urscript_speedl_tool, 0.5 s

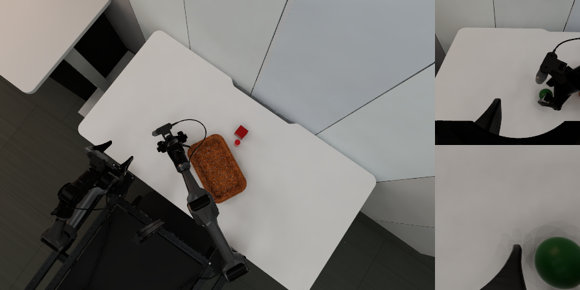R -216 1366 233, -19 91 38, 89 0 45, 75. L -373 1115 142, 52 48 70, 82 -7 -57, 100. Camera 1403, 0 99 15, 100 0 0

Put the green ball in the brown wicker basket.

speedl(in_tool([0.000, -0.001, 0.012, 0.00, 0.00, 0.00]), a=5) # right
rq_move(67) # right
speedl(in_tool([0.000, 0.000, 0.000, 0.00, 0.00, 0.00]), a=5) # left
rq_move(0) # left
